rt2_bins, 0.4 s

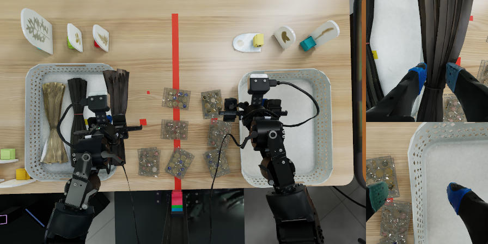R 352 -197 98, 40 -1 -91, -3 -100 0, 69. L 315 157 105, 37 -2 -93, 7 -100 5, 22. Camera 302 -13 855, 0 -1 -100, -3 -100 1

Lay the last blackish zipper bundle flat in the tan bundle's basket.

0 128 128 128 128 128 128 67 117 163 118 125 130 134 255
